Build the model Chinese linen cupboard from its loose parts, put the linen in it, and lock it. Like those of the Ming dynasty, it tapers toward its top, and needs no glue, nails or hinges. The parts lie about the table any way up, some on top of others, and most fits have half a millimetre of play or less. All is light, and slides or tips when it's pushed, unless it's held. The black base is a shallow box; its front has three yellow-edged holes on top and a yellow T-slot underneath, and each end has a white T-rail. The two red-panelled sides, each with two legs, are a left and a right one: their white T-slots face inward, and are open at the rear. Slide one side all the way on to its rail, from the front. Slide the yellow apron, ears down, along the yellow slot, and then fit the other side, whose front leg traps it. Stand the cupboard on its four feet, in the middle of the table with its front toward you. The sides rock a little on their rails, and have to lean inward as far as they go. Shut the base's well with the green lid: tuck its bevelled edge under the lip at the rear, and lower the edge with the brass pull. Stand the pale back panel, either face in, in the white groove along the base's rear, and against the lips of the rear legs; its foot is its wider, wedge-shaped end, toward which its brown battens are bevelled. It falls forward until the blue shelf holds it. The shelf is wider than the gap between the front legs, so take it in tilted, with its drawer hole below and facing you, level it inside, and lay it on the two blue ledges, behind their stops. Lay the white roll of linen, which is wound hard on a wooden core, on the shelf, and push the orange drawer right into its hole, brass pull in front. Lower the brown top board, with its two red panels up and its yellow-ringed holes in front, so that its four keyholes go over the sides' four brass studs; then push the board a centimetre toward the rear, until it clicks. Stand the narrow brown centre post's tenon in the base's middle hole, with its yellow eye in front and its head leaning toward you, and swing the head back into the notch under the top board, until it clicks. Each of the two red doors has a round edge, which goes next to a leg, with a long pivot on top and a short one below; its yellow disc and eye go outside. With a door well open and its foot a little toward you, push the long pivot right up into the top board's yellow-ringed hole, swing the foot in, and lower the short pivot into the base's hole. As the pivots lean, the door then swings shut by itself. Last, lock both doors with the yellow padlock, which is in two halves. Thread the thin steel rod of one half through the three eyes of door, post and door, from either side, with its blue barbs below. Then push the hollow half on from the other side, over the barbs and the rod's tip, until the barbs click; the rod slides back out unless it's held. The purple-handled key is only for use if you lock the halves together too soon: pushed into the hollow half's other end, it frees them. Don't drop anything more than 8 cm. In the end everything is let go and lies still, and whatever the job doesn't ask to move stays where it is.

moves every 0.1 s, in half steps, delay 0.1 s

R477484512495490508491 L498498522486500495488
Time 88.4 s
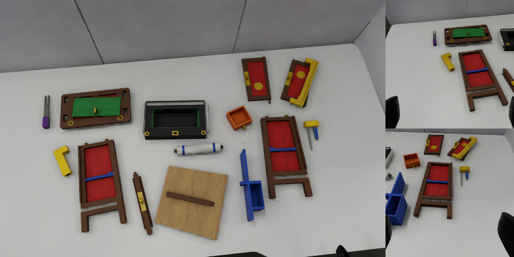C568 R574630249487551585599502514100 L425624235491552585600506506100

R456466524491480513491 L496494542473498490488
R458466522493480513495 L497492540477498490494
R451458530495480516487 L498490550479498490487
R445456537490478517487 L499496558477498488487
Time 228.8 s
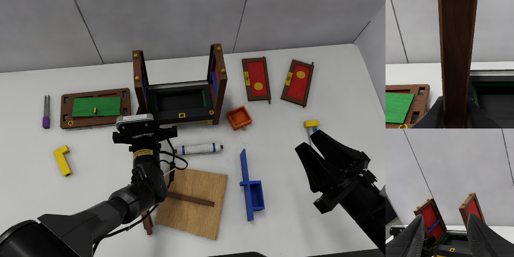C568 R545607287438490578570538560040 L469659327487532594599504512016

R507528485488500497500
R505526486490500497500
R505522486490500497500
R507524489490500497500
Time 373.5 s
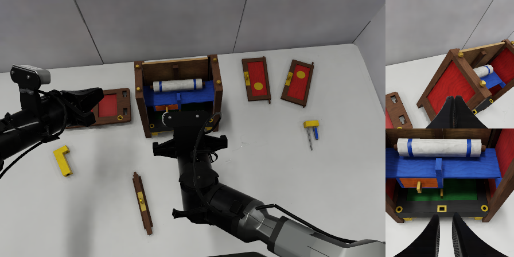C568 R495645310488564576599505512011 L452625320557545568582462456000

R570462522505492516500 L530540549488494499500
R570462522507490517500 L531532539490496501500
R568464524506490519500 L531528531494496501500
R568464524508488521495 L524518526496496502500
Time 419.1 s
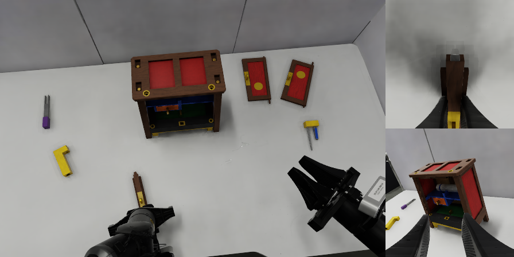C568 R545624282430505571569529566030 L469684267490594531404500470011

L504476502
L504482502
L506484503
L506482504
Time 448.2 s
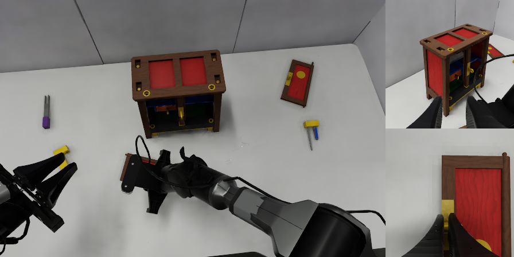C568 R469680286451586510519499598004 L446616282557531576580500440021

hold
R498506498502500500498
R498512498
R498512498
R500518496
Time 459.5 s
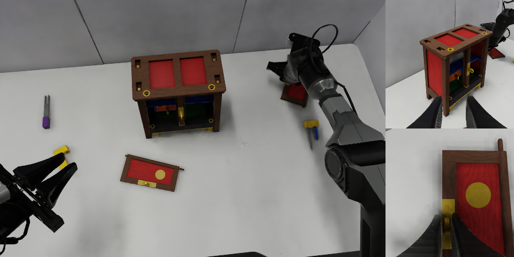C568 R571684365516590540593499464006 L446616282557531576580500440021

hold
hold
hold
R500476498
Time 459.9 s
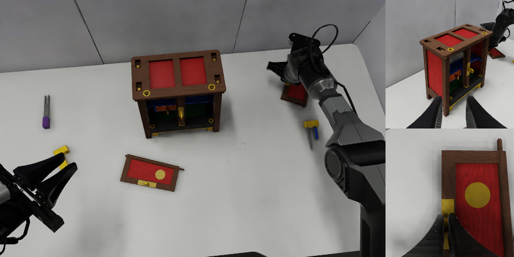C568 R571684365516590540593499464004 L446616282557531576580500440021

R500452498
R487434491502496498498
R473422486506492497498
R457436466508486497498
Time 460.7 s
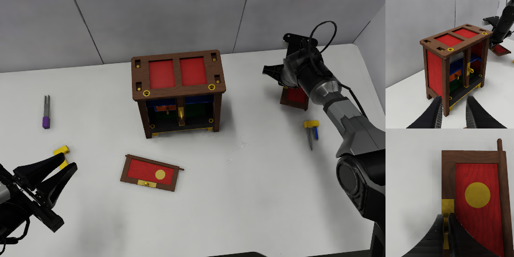C568 R564673355517590541596495472004 L446616282557531576580500440021

R449484435506478499498
R450484429506478501498
R450486427504476500498
R452488426504476502498
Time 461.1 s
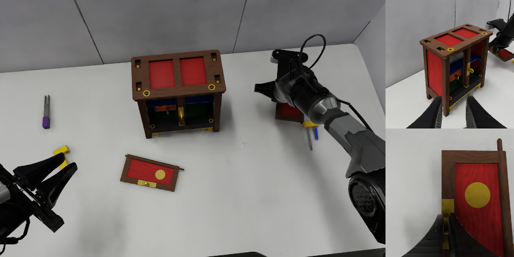C568 R557672343513589543598494483004 L446616282557531576580500440021

R466490451504482502498
R470492449504484502498
R471492439504482502498
R466492423502478502498
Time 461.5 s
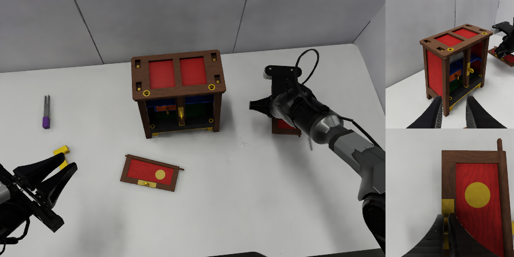C568 R553671333509590543599494492004 L446616282557531576580500440021

R471492445502482504498
R475494444502482504498
R475496436502482504498
R473500417502480504498
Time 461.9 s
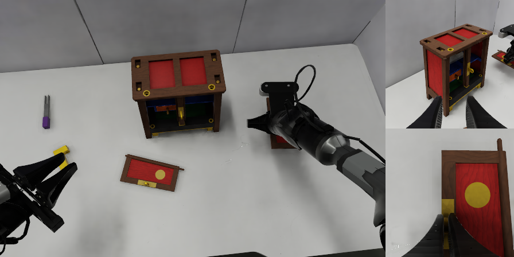C568 R550671323504590543600495501004 L446616282557531576580500440021

R477498442502484504498
R483500442502484504498
R486500435502484504498
R485504416501480506498
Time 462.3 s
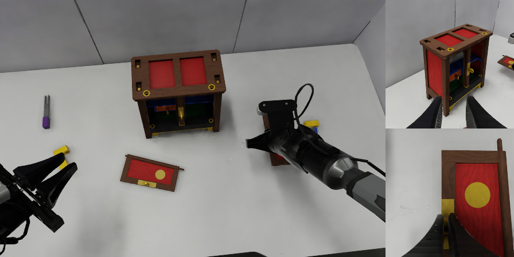C568 R548671311500590543600496509004 L446616282557531576580500440021

R487502441502484504498
R491506441502484504498
R493510439502484502498
R494514431502484502498
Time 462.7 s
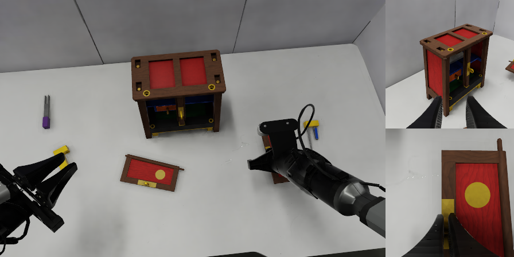C568 R547672300495591542599498516004 L446616282557531576580500440021

R494510449502488502498
R495514463504492502498
R496518472504492502498
R496520472502494502498
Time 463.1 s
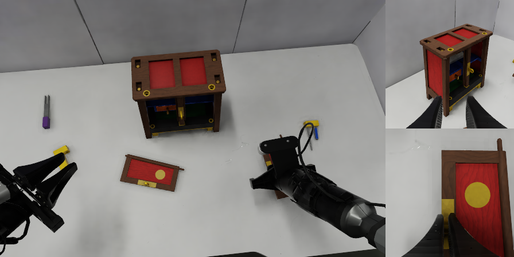C568 R547675292493591542598497522004 L446616282557531576580500440021

R496518476502494502498
R496514480502494502498
R495516488
R495518492
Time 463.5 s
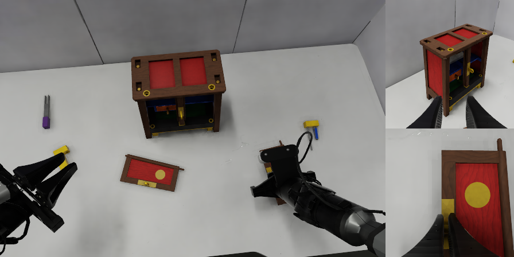C568 R548677289492590542597497524004 L446616282557531576580500440021

R496520496
R496524496
R499520494498500502498
R499514492
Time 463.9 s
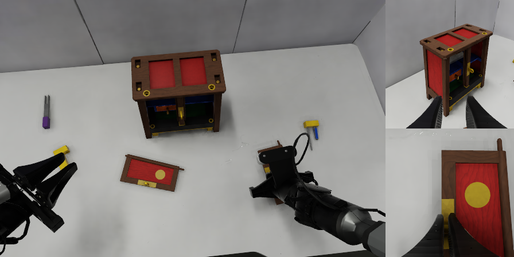C568 R547679290491590544597497525004 L446616282557531576580500440021

R499510490
R499508490
R499508490
R499508490
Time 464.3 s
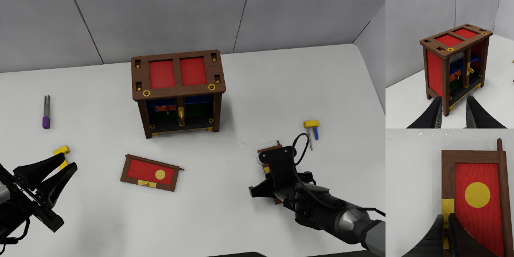C568 R547680290491589544597498524004 L446616282557531576580500440021

R499506490
R501504494
hold
hold
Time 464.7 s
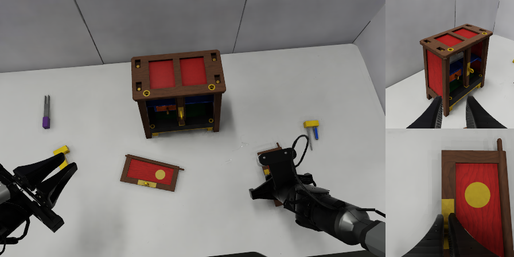C568 R547681289491590543597498525004 L446616282557531576580500440021

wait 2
R500504500
R500508500
R498512500
R498512502498500498498
R498512502
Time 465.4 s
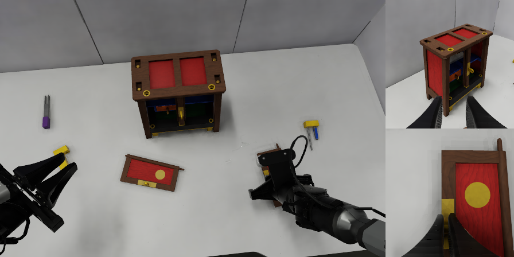C568 R547682289491590542597498524004 L446616282557531576580500440021

R498510504
R497504508
R497502506
R497502506
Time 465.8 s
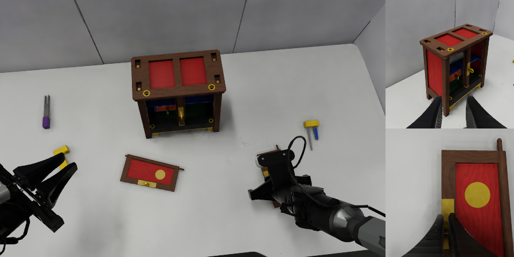C568 R547684289492591542597498524004 L446616282557531576580500440021

R498502504
R498502504
R498502504
hold
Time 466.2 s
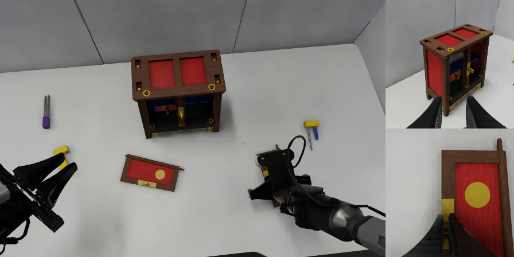C568 R547684289492590542597498524004 L446616282557531576580500440021

hold
hold
hold
hold
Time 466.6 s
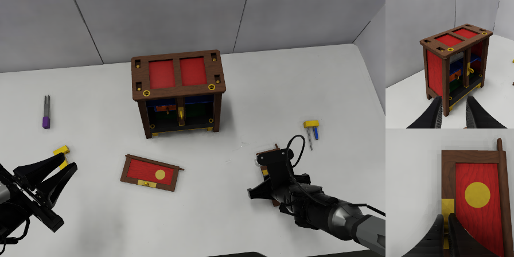C568 R547684289491590542597498524004 L446616282557531576580500440021

R500500498500500500518 L516518497490512505500
R500500500500500500518 L533536495481522512500
R500498500500500500513 L543550490474530518500
R500496502 L543556486472532522500
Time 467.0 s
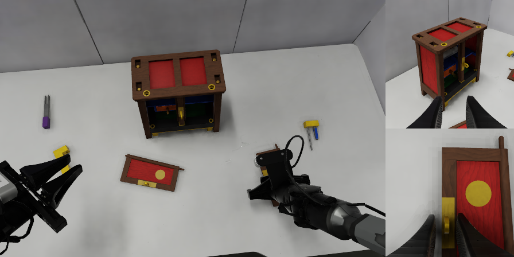C568 R547684289492591541597498524019 L448618282560534573577500437021

R500496502 L535558485474532526500
R500494502 L531556485475532530500
R503480494 L525554484479532532500
R503466488502500500500 L523552484481530533500
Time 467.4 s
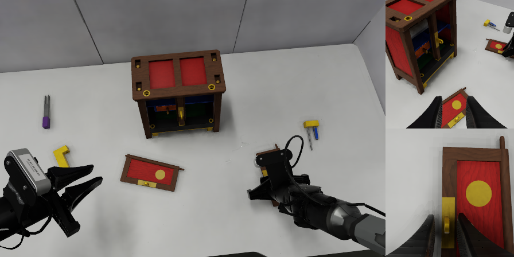C568 R547684289492591541597497525020 L455626279567551554564498423021

R511454491502502496500 L519552486483530533500
R522452496499506490500 L517550487483530535500
R538466507488512479500 L513548489485530537500
R544474520478518472500 L511548491487528537500
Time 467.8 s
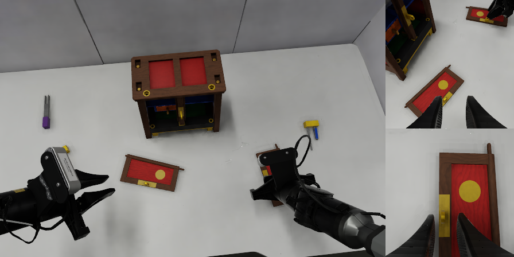C568 R548677289494591542597495523020 L460634275564569533547500412021

R536482523466516473500 L508548495487528537500
R527490518458514474500 L508548497489528537500
R511498507453506482500 L506548501489528539500
R500504496451504490500 L506548503491528539500
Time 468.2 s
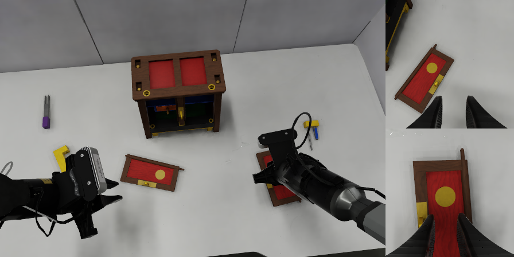C568 R552674293509595530597486518020 L462641274555581519533500406021

R491506487450500498500 L505548506490528541500
R483508483449500504500 L505548506490526541500
R474502478451496512500 L505550508492526542500
R468496475452494516500 L507552511492526542500
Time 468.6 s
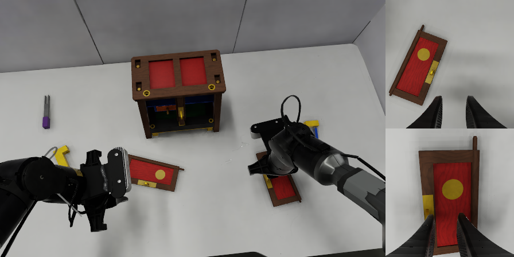C568 R550675293511599501597489521020 L464649274536593506516500401021

R478496480469496513500 L507556517494524544500
R489498485483498507500 L508558521496524544500
R501500492494500501500 L510562523498522544500
R504500498 L512564525498522544500
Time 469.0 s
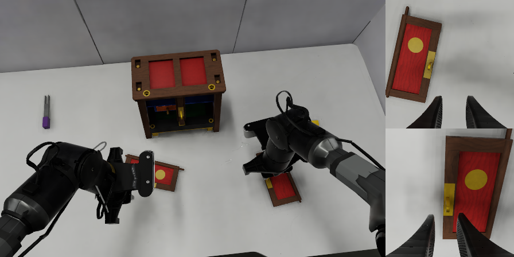C568 R546674290505599486597498525020 L466658277515599499502498400021

R504500498 L506544519499514532500
R504500498 L506540521504512528500
R504500500 L506536521506512527500
L510536521506514527500
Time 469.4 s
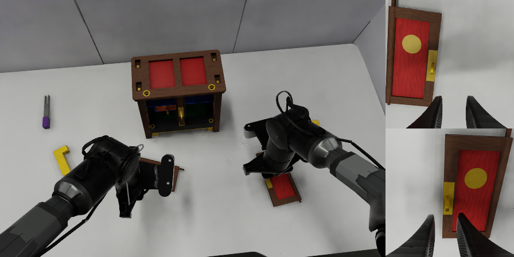C568 R546674290506599485597498525020 L467667279497600498494497400021

L507528517504512520500
L509520517505510516500
L509516517507510515500
L511514517507510515500
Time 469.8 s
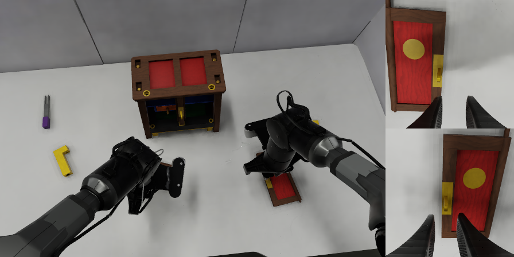C568 R546674290506599485597498525020 L469671281488599499489498401021

L509512515507510515500
L509512515507510513500
L509512515507508513500
L509510513507508513500
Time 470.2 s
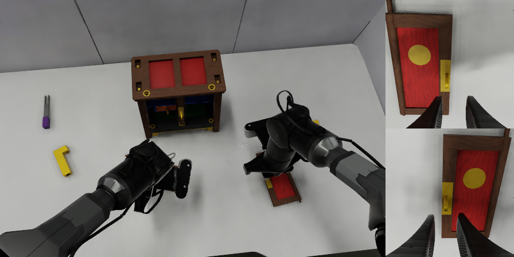C568 R546674290506599485597498525020 L470674284481598504484500401021

L505506510505506508500
L503502506503504506500
L502502504
L502502504
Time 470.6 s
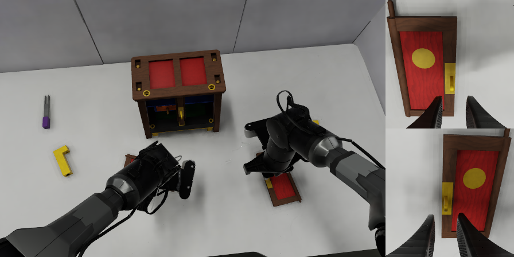C568 R546674290506599485597498525020 L471675285478597506482502402021

hold
hold
hold
hold
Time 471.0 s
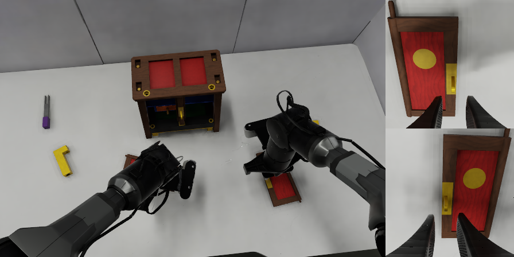C568 R546674290506599485597498525020 L471675285477597506482502402021

hold
hold
hold
R502516498498502502500 L496514502
R502528496 L492528505
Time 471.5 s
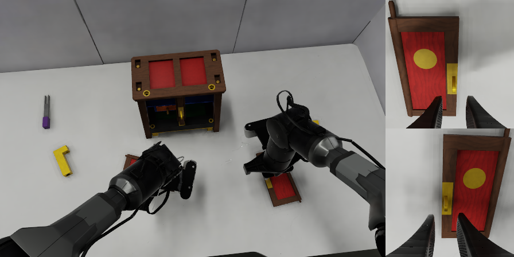C568 R546675290506599485597498525020 L471675285476597507481502402021

R502534496 L487536507
R501528494 L490528505
R500526496502502502500 L492526505502500500500
R500524496 L494522505
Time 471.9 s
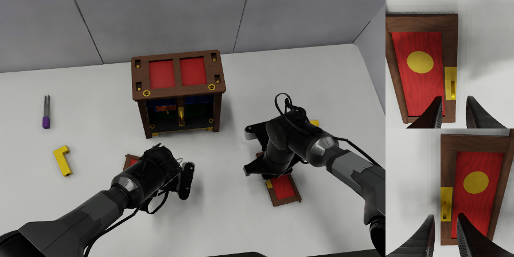C568 R547679290505599484597499524020 L470679285475597506481501402021

R501524494 L494524505
R499520494 L496522504
R499520494 L496522502
R498522496 L496522500
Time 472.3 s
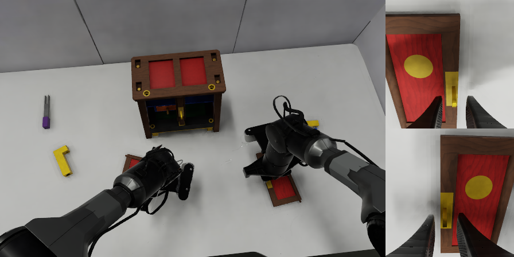C568 R547681290505599484597499524020 L469681285474596506481501402021

R501522494 L496522500
R500516496 L496516502
R500510496 L498510502
R498506496 L498506502
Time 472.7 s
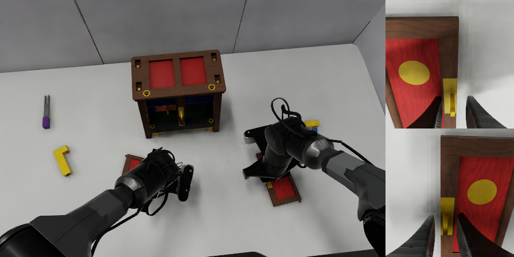C568 R547684289505599484597499524020 L469684285474596506481501402021

R498506496 L498506502
R498504496 L498506502
R498504496 L498506502
R498504496 L498504502
L498502502
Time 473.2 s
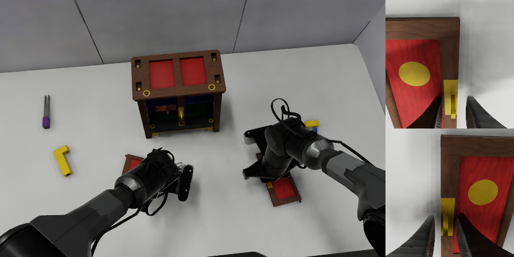C568 R547684289505599484597499524020 L469684285475596507481502402021

L498502500
hold
hold
hold
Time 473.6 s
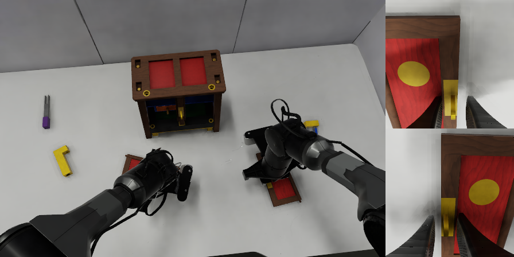C568 R547684289504599484597499523020 L469685285475597507481502402021

hold
R500500500498500500480 L500498500500498500479
R500500500498500500480 L500498500500498500479
R500500500498500500492 L500500500498498500493
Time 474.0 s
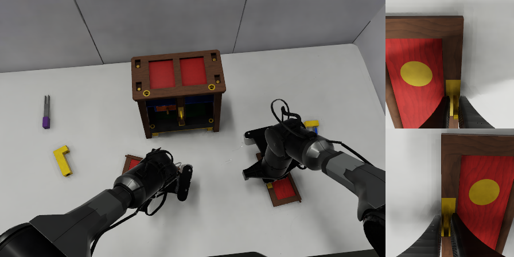C568 R547684289504599484597499523009 L469685286475597507481502402008

R500498502
hold
hold
hold
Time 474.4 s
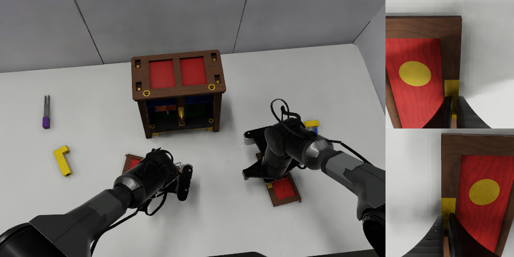C568 R547684289505599484597499523004 L469685286475597507481502402004

hold
hold
hold
R500476502 L500476500500502500497
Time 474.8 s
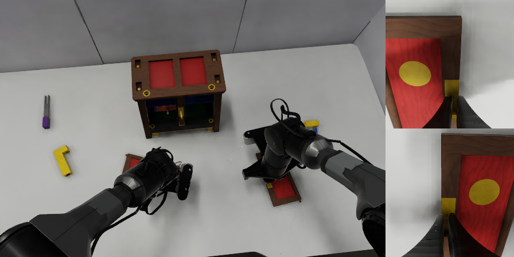C568 R547684289505598483597499523004 L469685286475597507481502402004

R498452504504500500498 L502452502
R493440511514498503498 L503438506508498495497
R488436523524496506498 L507432511517492487497
R481454536535492509498 L511448515526486480497
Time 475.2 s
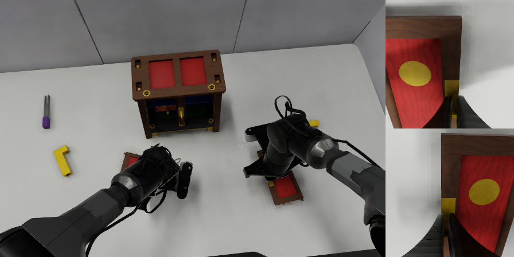C568 R547679290504599485597500523004 L469680286476597507482503402004

R474470546543490512498 L513470515528482474497
R469480552549488514498 L520482522531480469497
R467482553551486514498 L524482526533480465497
R465478551551484516498 L526480526533480463497
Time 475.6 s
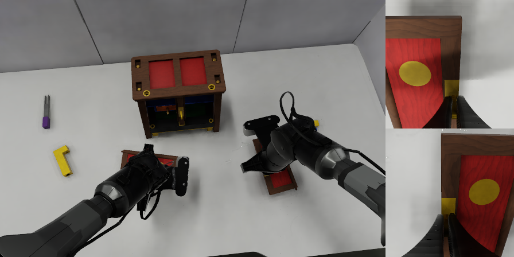C568 R543675295497600505596501527004 L471676287486598517494516402004

R462476551553484517498 L528478526533480463497
R458472547551482518498 L530476523531482461497
R456468544550480520498 L530474521530482458497
R453466536550478520498 L531472519528484456497
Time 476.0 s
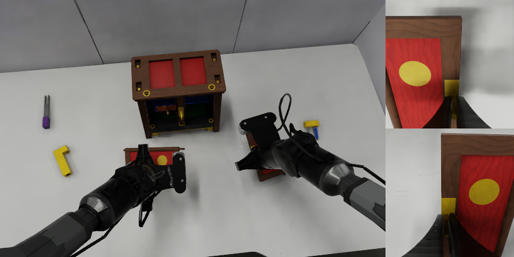C568 R537673302487595529594503534004 L474675290501595530510530405004

R449462532548478522498 L533470515526484454497
R446460523548474522498 L535468511524484454497
R442456517546474524498 L535466509522486452497
R439452507546472526498 L536464507518486451497
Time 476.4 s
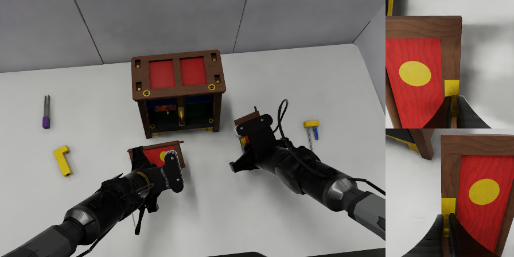C568 R531670306473584547590504544004 L477673291517589542527536411004

R438450501544472528498 L536462503516488449497
R434450492542470530498 L534458501514488449497
R433448484540468529498 L532456499513486447497
R432448474537466531498 L532454497509486447497
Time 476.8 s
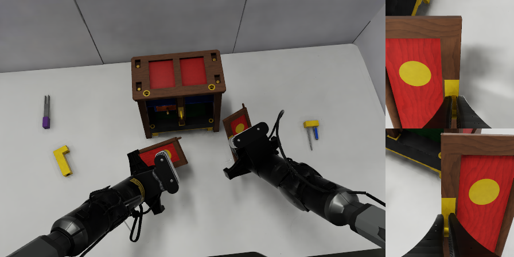C568 R524666306458571557583505555004 L481671291532582548541534415004

R433448466533464535498 L531452495509490447497
R435448460531464537498 L529450494507490446497
R435450456527464538498 L527450494507492446497
R439454457521464538498 L523448494504490448497
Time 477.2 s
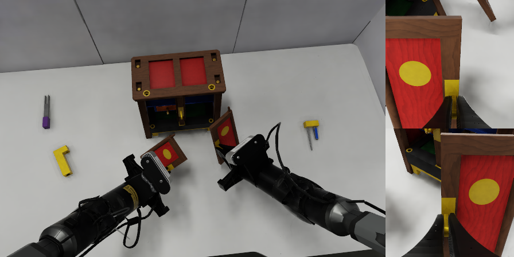C568 R514660302438552559572507569004 L484667290547571553556523420004

R441456459517464540498 L520446496502492448497
R456462496513474531498 L516444499502492448497
R471468530510482523498 L516442501503492446497
R482474545507490515498 L511440513500492448497
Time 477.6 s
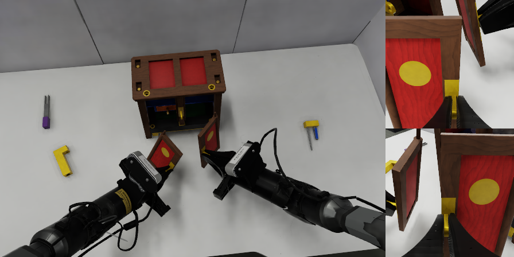C568 R506656298420534550557513581004 L485662290560556557567505426004

R484480543505492508498 L504442524498490448497
R488484521503494506498 L503458530499496462497
R491486507504494504498 L505470533502500478497
R494488499504496504498 L507476533505504488497
